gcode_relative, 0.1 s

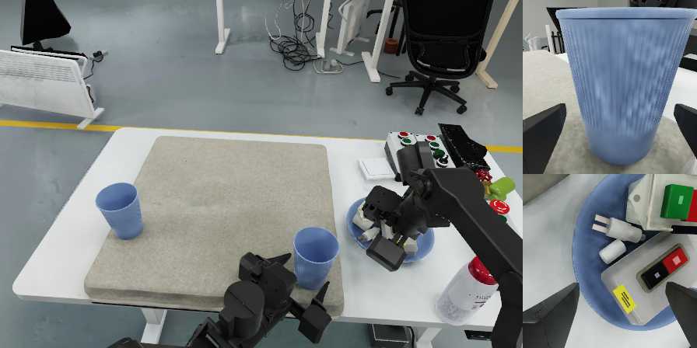R 468 -207 34, 36 -1 -93, 78 -55 31, 68. L 356 -21 39, 79 -60 -12, -61 -79 0, 86. Camera -1 38 605, 74 6 -67, 9 -100 2

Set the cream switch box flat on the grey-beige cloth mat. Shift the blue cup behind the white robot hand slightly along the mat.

T1 G91 G1 X6.9 Y4.1 Z2.5 A2.2 B-1.1 C-7.8 S68.4
T2 G91 G1 X-8.6 Y19.6 Z1.8 A-0.1 B0.0 C1.5 S85.7
